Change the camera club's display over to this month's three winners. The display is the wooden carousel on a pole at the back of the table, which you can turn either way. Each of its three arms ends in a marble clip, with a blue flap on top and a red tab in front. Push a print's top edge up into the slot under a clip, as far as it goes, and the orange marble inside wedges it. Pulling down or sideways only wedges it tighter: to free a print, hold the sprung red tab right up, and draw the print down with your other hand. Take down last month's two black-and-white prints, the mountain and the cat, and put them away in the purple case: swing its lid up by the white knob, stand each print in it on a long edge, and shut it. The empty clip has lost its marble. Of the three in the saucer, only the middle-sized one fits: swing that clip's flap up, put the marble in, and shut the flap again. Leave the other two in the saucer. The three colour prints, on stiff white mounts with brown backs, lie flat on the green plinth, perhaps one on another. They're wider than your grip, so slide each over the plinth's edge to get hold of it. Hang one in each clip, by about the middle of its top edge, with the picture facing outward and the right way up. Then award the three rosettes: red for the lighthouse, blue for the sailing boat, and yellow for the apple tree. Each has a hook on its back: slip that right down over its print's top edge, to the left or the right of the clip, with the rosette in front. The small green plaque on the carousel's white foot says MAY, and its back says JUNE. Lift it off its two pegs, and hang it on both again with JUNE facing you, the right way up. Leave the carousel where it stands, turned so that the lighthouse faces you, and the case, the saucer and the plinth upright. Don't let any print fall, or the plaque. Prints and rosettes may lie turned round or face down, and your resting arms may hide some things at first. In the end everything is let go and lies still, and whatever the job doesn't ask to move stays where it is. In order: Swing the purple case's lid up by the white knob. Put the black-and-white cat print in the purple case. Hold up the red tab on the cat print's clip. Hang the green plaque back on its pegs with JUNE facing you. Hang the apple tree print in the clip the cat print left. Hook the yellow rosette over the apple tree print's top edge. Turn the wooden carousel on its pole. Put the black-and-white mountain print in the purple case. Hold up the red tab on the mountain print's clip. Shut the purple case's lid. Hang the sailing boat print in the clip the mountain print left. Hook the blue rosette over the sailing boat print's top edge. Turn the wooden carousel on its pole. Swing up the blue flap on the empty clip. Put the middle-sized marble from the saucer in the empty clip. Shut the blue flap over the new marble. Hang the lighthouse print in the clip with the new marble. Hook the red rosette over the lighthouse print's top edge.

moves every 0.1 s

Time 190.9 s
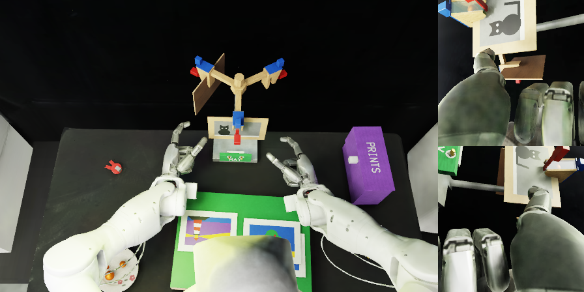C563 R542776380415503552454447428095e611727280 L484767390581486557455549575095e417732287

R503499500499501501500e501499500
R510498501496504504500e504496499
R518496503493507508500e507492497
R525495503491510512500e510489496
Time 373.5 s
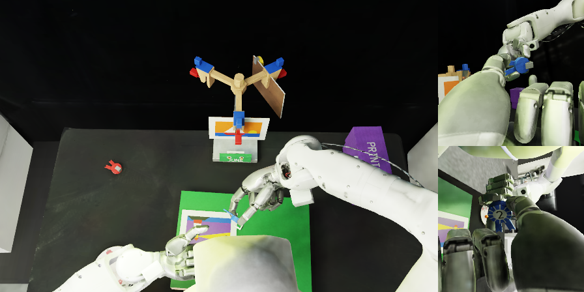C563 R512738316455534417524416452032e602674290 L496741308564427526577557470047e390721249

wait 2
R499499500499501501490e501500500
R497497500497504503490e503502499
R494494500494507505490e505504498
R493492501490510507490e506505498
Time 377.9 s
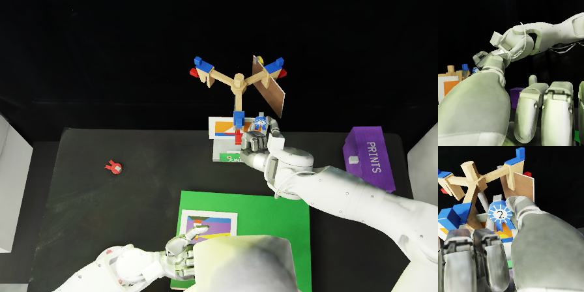C563 R528737384498496600579439500032e607697292 L496741308564427526577557470047e390721249

R499502500e498501501
hold
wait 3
R500502502498501501490
R500504504497502502490
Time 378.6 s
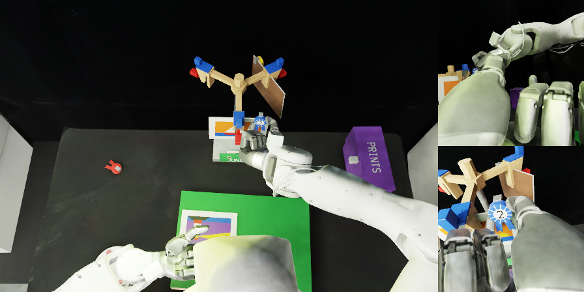C563 R528738385499499600580440500032e606697293 L496741308564427526577557470047e390721249

R500503504
R500504502
R500505500
R500503500
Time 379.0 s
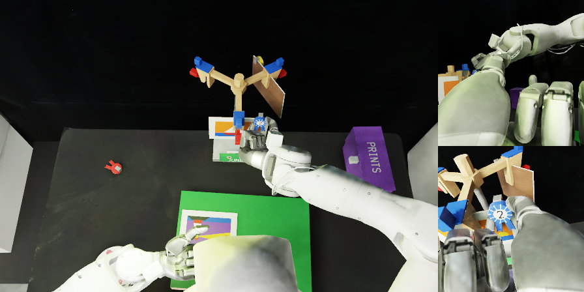C563 R528740385500500600581441500032e605698293 L496741308564427526577557470047e390721249

R500502500
R500503500
R500503500e501508499
R500503501e501508499
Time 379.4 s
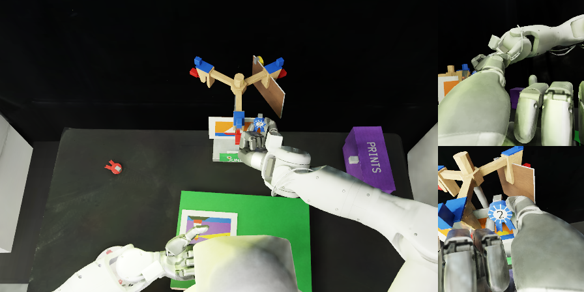C563 R528741385500500600581441500032e605700293 L496741308564427526577557470047e390721249

R501503501
R500502500
R499503500
R500503500
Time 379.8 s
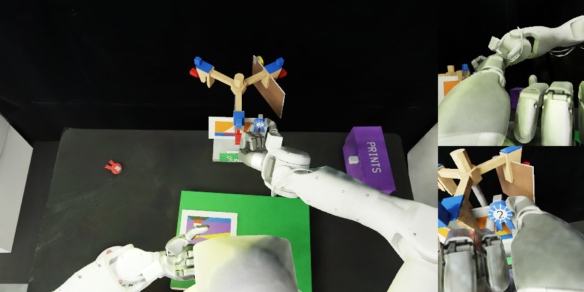C563 R528742386500500600581441500032e605701293 L496741308564427526577557470047e390721249

R500503499
R500504499
R500504500
R500503500
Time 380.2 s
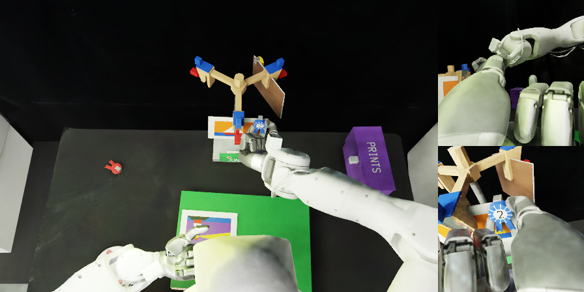C563 R528744385500500600581441500032e605701293 L496741308564427526577557470047e390721249

R500503500
hold
hold
hold
hold
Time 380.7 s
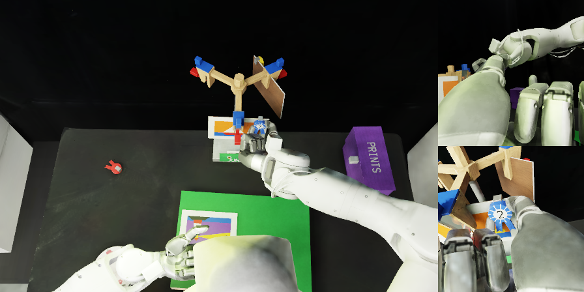C563 R528744385500500600581441500032e605702293 L496741308564427526577557470047e390721249

R500500500500500501516
R500501500500500501516
R501501500500500500510
hold
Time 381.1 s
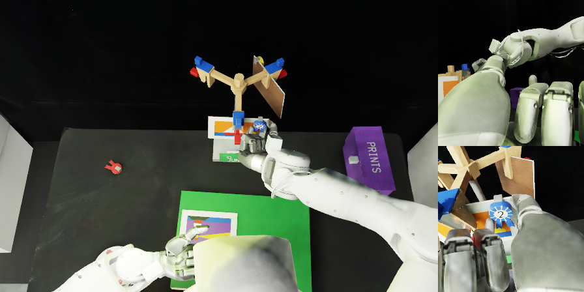C563 R528744385500500600581441500043e605702293 L496741308564427526577557470047e390721249

hold
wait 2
R500498495e502498499
R499494483e507495495
R500490471e512491491
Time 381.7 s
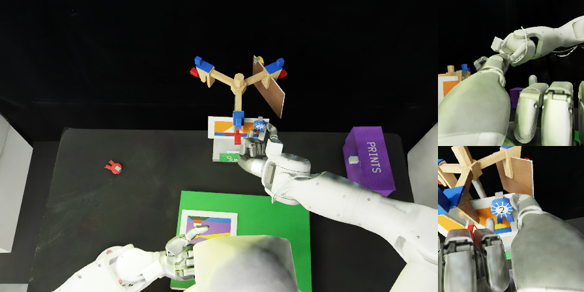C563 R528743380500500600581441500043e607700292 L496741308564427526577557470047e390721249

R500490464e514489489
R501491465e513491489
R502494477499500499500e509495492
R502498492e503498497
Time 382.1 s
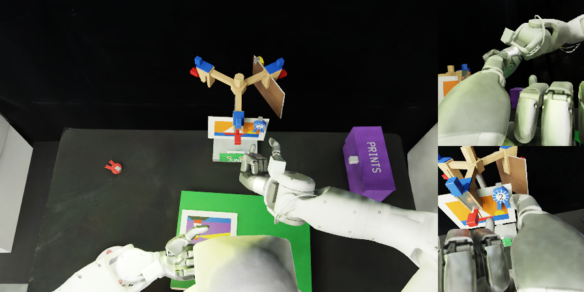C563 R528739368500500600580441500043e612697288 L496741308564427526577557470047e390720249

hold
hold
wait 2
L491507508499497501500e500500498
L467524528498488503500e498497494
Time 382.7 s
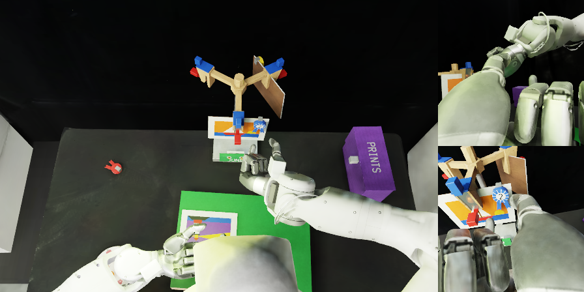C563 R528739368500501600580440501043e612697288 L492744311563429530577557473047e389720248

L440539545496479506500e497495490
L423543549496476508500e496493488
L423538539497478507500e497493490
L447523522499485505500e498495494
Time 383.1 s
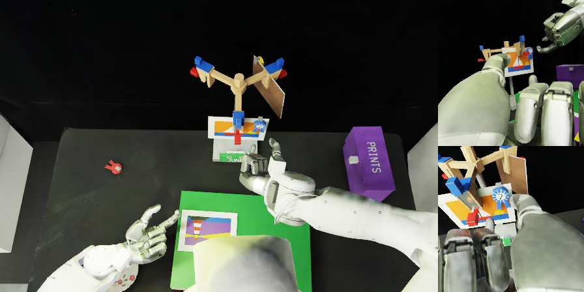C563 R528739368500501600580440501043e612697288 L463760329557436552576564495048e388718244

L480508507500494502500e499497498
L497501501
hold
hold
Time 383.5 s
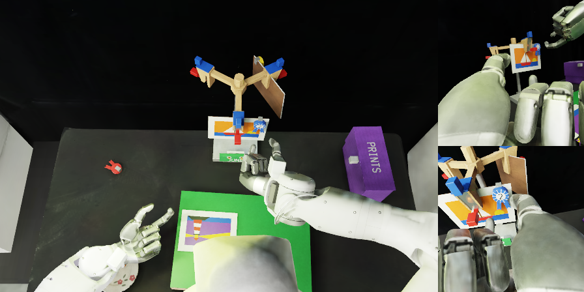C563 R528739368500501600580440501043e612697288 L460761330556437554576565498048e388717243

hold
R500500500500500500540
R500500500500500500540
R500500500500500500528
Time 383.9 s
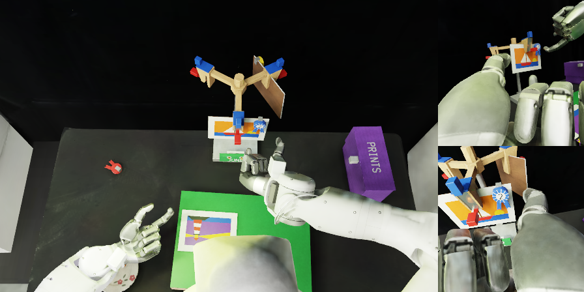C563 R528739368500501600580440501084e612697288 L460761330556437554576565498048e388717243

R500500500500500500513
R500500500500500500506
hold
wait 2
R495501497500502506500e500508500
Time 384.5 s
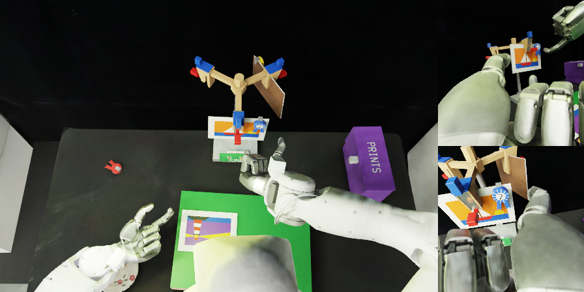C563 R528740368500501600581442500092e612699288 L460761330556437554576565498048e388717243

R486504491499507519500e499527500
R484507487497511527500e498539498
R491506490497509521500e498532497
R497503496499504509500e499514498
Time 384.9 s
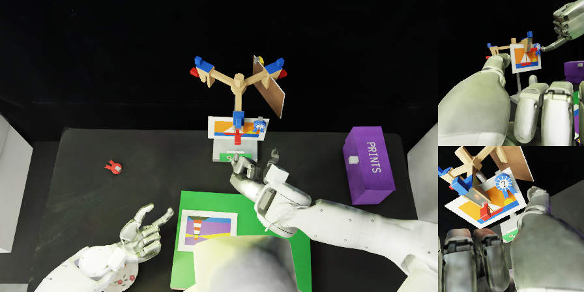C563 R524741364512505599594468490092e611710287 L460761330556437554576565498048e388717243

hold
hold
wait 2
R496500502502501503500e496506502
R487501508505506511500e486523505
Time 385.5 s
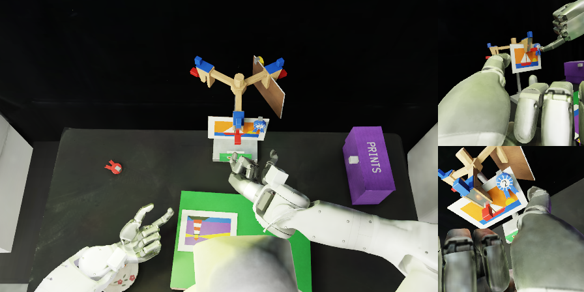C563 R522741365515503599596474486092e609714287 L460761330556437554576565498048e388717243

R480504512507513520500e473542507
R481508510508518526500e465555502
R490514506507521526500e463558494
R500518501504520522500e467549488
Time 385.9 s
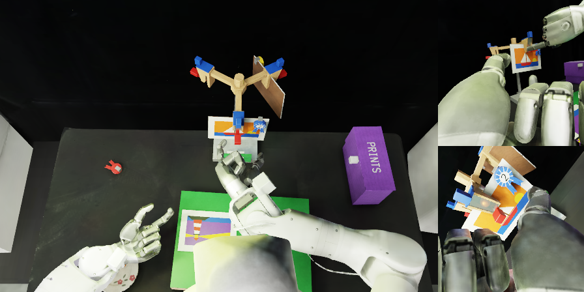C563 R517745369541502591590511459092e596734288 L460761330556437554576565498048e388717243

R502514498502514514500e479531490
R501505499501506505500e491511496
hold
hold
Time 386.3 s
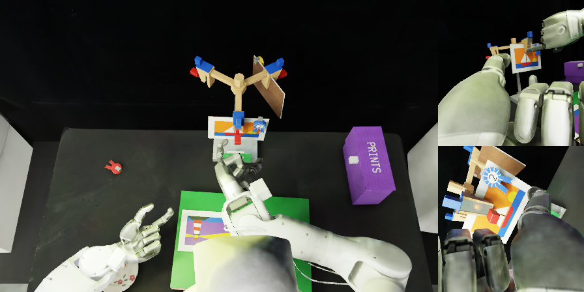C563 R518747369549504587585519451092e592740285 L460761330556437554576565498048e388717243

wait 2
R506500501501500499500
R512500502502499499500
R514500502502499498500
R514501500
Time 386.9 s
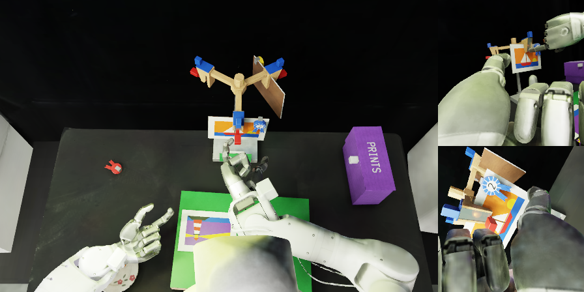C563 R522747369548501588586519453092e596740283 L460761330556437554576565498048e388717243

R513500499502500498500
R514501500
R515501500502500498500
R515500499
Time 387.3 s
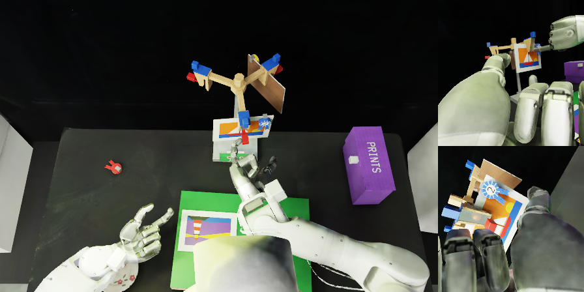C563 R527747369548498588586518453092e600739281 L460761330556437554576565498048e388717243

R514500500502500498500
R514501502
R514501502502500498500
R515500502
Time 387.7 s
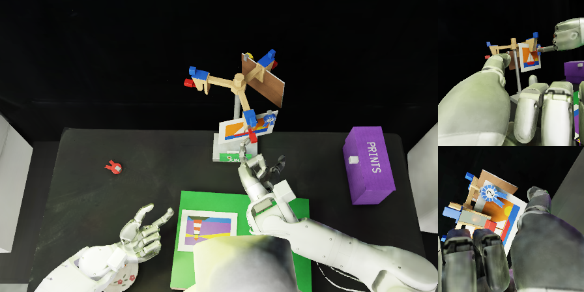C563 R534747370548494588587517454092e604738278 L460761330556437554576565498048e388717243

R514500502501500498500
R514500503502499498500
R514500504e508500492
R514501505501500498500
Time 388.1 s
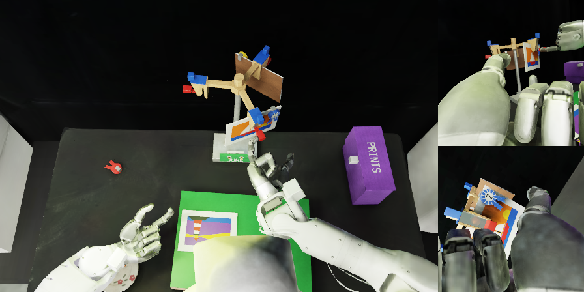C563 R540747371547491588588516455092e608737275 L460761330556437554576565498048e388717243

R513501505
R514500505501500498500
R509500503
R508501504501499499500
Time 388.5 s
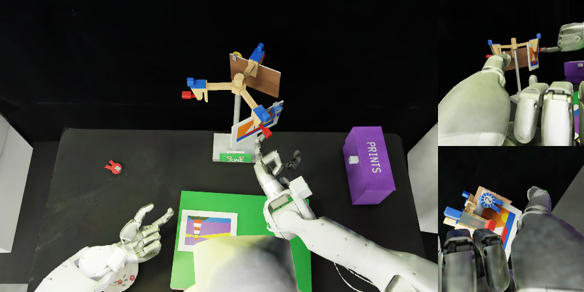C563 R544747373546488588589515456092e611736274 L460761330556437554576565498048e388717243

R511500506
R513500507501500499500
R512500507501499498500
R512500507501499498500
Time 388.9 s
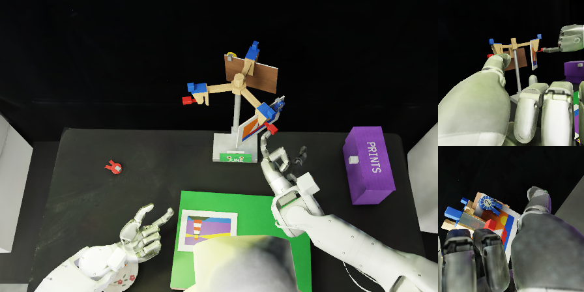C563 R549747376544485589590514458092e613734273 L460761330556437554576565498048e388717243

R509501505
R508501505
R510500508501499499500
R511500509501499498500
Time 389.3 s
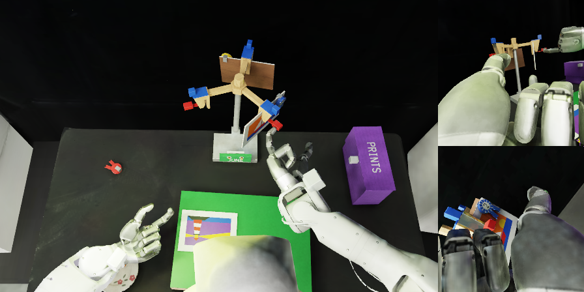C563 R552747379543483589590513459092e614734272 L460761330556437554576565498048e388717243

R511500509501499498500
R511500510
R507500506
R506500506500499499500
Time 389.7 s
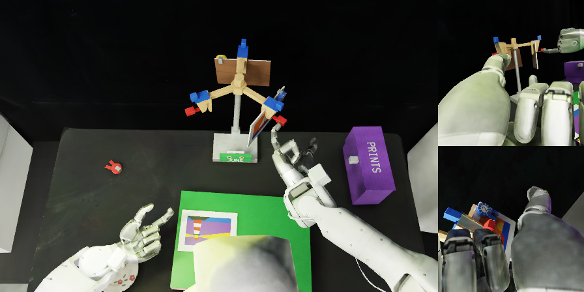C563 R556747382542482589591512460092e614733272 L460761330556437554576565498048e388717243

R508500510501499498500
R509499511501499498500
R508499511
R509500511501499499500
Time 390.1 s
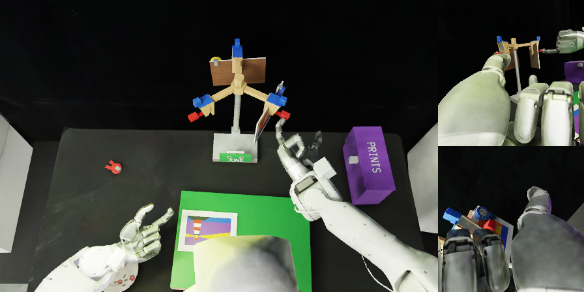C563 R560746387540480589592510462092e615732273 L460761330556437554576565498048e388717243

R506500507
R505500508500499499500
R505499511500498499500
R506499512500498499500
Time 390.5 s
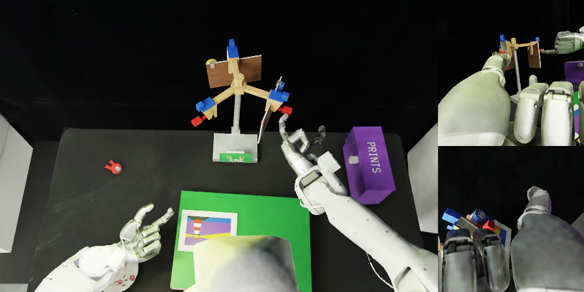C563 R562746391537479590593509464092e614731274 L460761330556437554576565498048e388717243

R506499512500498499500
R506499512501499499500
R504500508
R503500509500499499500
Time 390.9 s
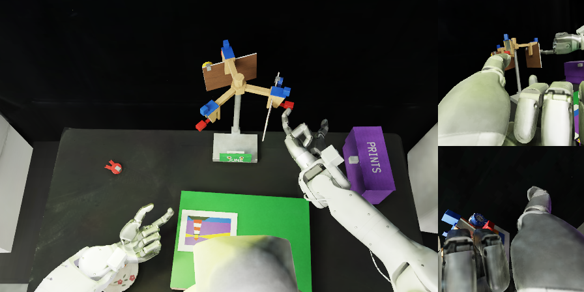C563 R564746395536477591593508465092e613731276 L460761330556437554576565498048e388717243

R503499512500498498500
R503499513500498498500
R503499513500498499500
R503500513501498499500
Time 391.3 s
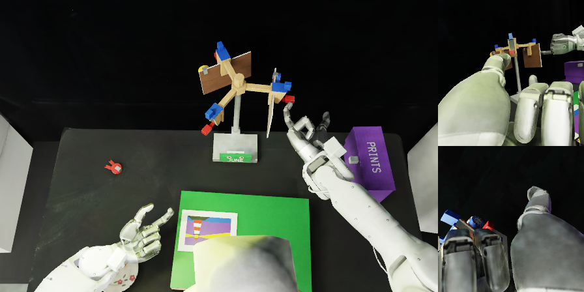C563 R566746401533476591594506468092e611730278 L460761330556437554576565498048e388717243

R502500509
R501499509500498499500
R501499513
R501499514500498499500
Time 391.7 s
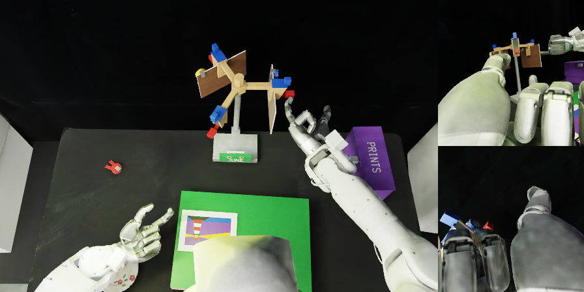C563 R567746406530475592595505470092e608729281 L460761330556437554576565498048e388717243

R500499513500498498500
R500499513500498498500
R500500510
R500500510500498499500
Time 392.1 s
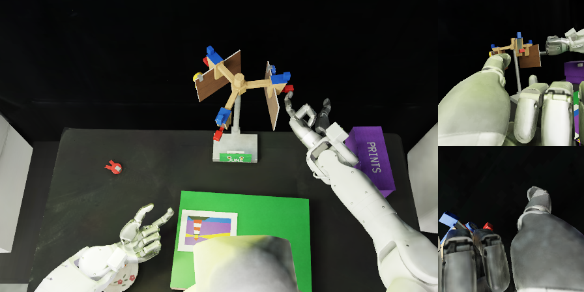C563 R567745411527475593596503473092e605729285 L460761330556437554576565498048e388717243

R499500513
R498499514500498499500
R497499513500497499500
R498499513500497499500
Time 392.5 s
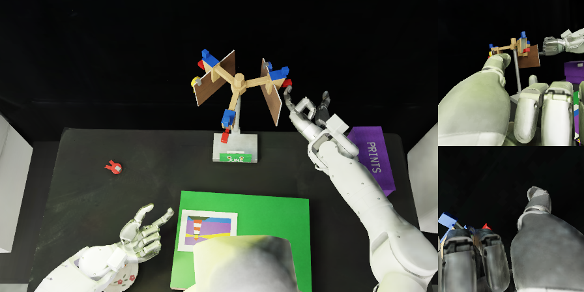C563 R567745417523474594597501476092e600727289 L460761330556437554576565498048e388717243

R498499510
R497499510500498499500
R496499512499497498500
R496499512499497499500
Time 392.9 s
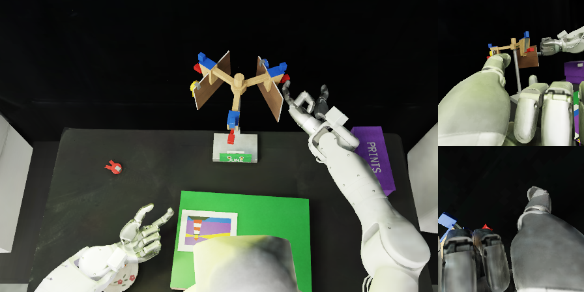C563 R566745422520474595598499479092e595726293 L460761330556437554576565498048e388717243

R496500511500498499500
R496499509
R496499508500498499500
R497500508
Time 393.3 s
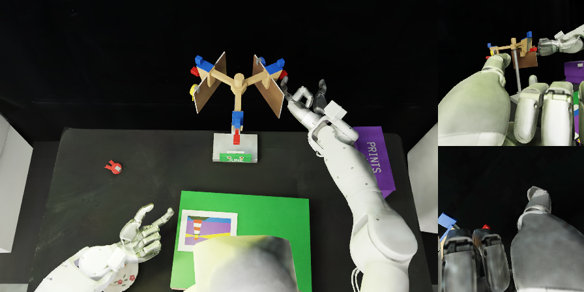C563 R565745426517474595598498482092e589724296 L460761330556437554576565498048e388717243

R498500505
R502495500499498499500
R506490497499497498500
R510489497500497498500
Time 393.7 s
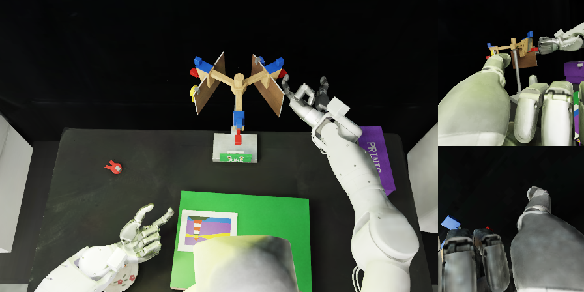C563 R566742426514474596599496485092e590722297 L460761330556437554576565498048e388717243

R509490497500497499500
R509489497499497499500
R506494498
R503499499e501504498
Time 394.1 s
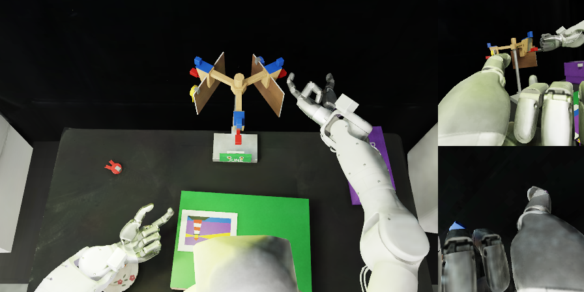C563 R569738425510475596599495488092e594720296 L460761330556437554576565498048e388717243

Re499505499
hold
hold
hold
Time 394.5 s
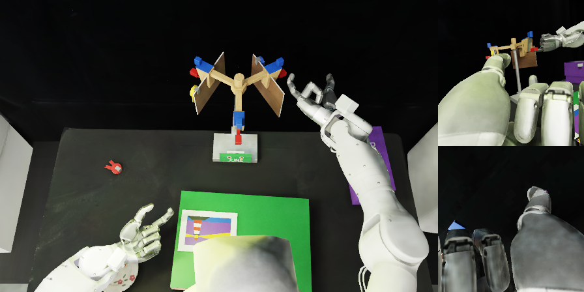C563 R569739425510475596599495488092e594722295 L460761330556437554576565498048e388717243

hold
hold
hold
R500502497500499499500e503502498
R501506488500496499500e513507490
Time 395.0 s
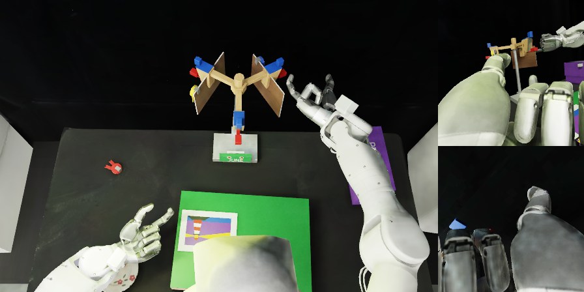C563 R568739423508475596599494490092e596723294 L460761330556437554576565498048e388717243

R505508476500494498500e525511481
R509505469501493496500e532511474
R510500467501493495500e532509472
R508496470502494495500e526506474
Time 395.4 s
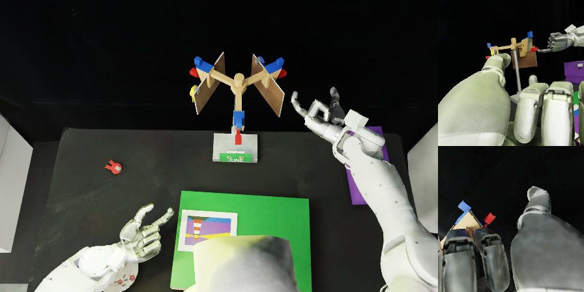C563 R571740410496473596599488501092e607727284 L460761330556437554576565498048e388717243

R505497480502496496500e517503483
R503499492e506501493
R501499499
hold
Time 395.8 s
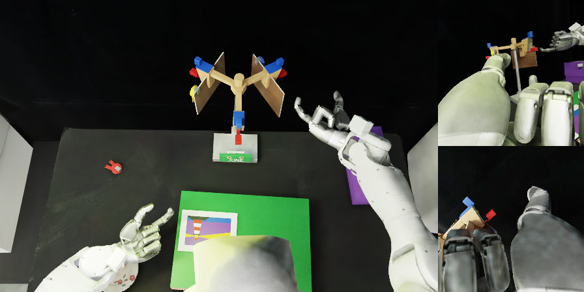C563 R572740407493472596599486503092e611727281 L460761330556437554576565498048e388717243

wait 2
R496500498500499497500e501499499
R484500493500496490500e504496499
R472502486501492480500e507492498
R465503479503490471500e510489496
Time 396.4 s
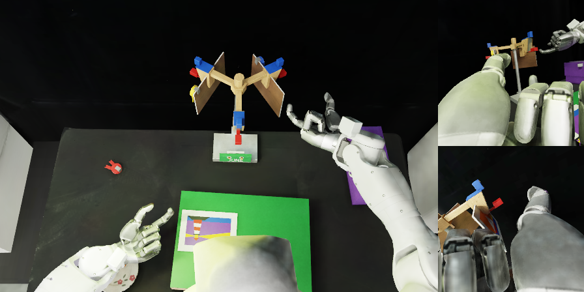C563 R562740402478474594592463511092e613725280 L460761330556437554576565498048e388717243

R464504473505489465500e512487495
R467504468508489461500e513485494
R472503466512490459500e513484492
R478499466515491461500e513485492
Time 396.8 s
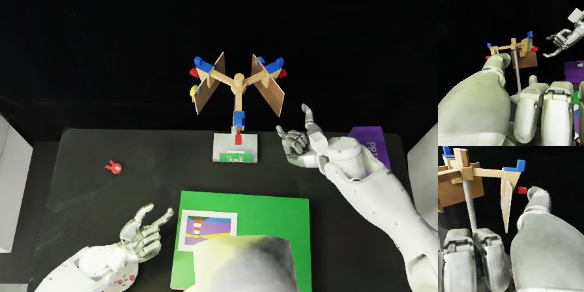C563 R548742388450483585552416514092e618719277 L460761330556437554576565498048e388717243

R483494467517493464500e512486491
R487490470518494469500e511487491
R489488474516495476500e509489492
R492489480513496483500e507492494
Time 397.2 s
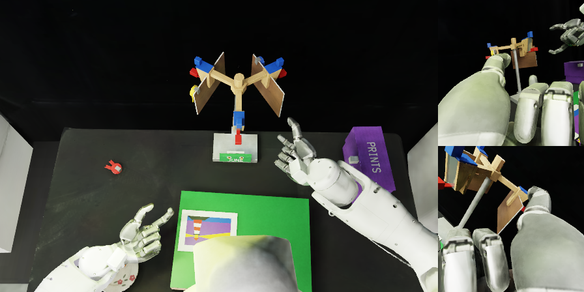C563 R542738376437488577512401494092e622714274 L460761330556437554576565498048e388717243

R496493488508498490500e504496496
R500497496503500496500e502499498
hold
hold
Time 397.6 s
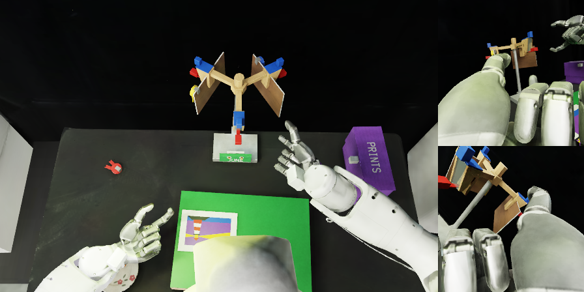C563 R541737374435488575506401489092e623713273 L460761330556437554576565498048e388717243

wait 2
R481497497504496498500e494503507
R439487488513489494500e481508523
R410478478520483493500e469510533
R426479478516486496500e474507526
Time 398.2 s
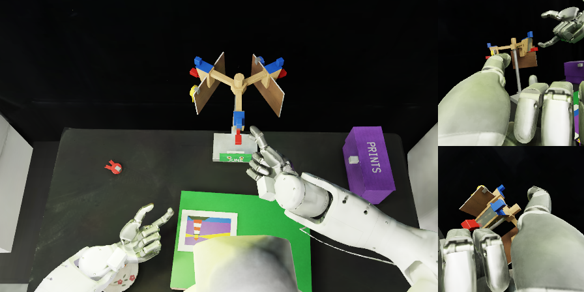C563 R516731368423480560501405470092e615716282 L460761330556437554576565498048e388717243

R469490489506494499500e488503511
R494498497
hold
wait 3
R500497506501500499500
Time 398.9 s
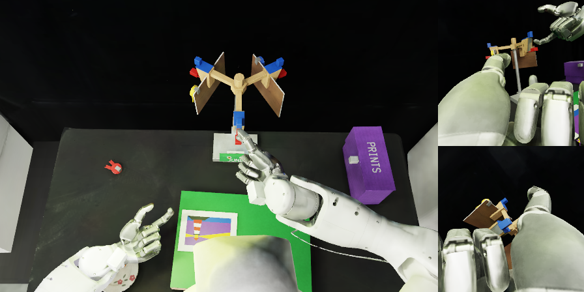C563 R511729367421479557501406466092e612716284 L460761330556437554576565498048e388717243

R500495511502500498500
R499495512501500498500
R499494506
R499494501501501500500
